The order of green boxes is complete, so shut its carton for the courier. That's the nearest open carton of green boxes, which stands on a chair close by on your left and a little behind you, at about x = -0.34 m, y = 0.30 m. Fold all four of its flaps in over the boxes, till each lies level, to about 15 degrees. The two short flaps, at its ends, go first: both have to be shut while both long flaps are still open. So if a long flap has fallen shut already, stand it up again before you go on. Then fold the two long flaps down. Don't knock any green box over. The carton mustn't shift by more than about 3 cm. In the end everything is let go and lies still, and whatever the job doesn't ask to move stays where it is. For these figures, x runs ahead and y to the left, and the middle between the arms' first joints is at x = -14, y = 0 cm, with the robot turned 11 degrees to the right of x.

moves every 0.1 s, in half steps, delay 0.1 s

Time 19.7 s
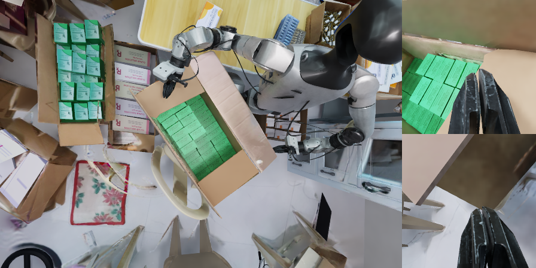C599 R614714222420558483516547587000e659649246 L492673274465546418419530551000e544666323

L447412483475522529500
L436414476475530527500
L432428471478534522500
L423458455484544509500
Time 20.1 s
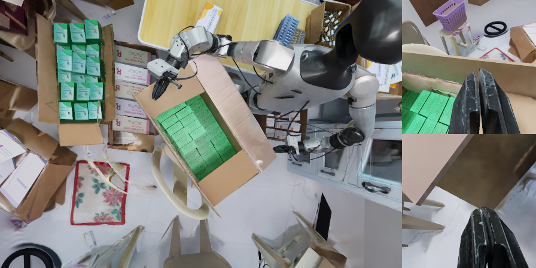C599 R614714222420558483516547587000e659649246 L482658269447526419423526559000e540668313

L414480441489550499500
L420502427496556487500
L429518420501558477500
L452522421507556468500
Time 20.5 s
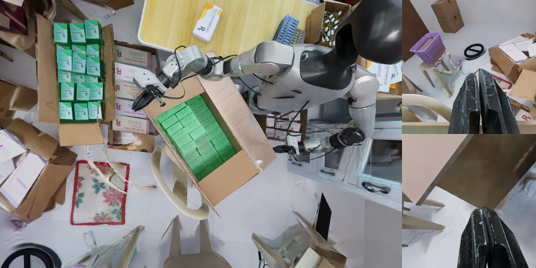C599 R614714222420558483516547587000e659649246 L467654259423522441449534579000e536666292

L472528423513552460500
L499532435517546455500
L519540440518542450500
L540542454519534448500
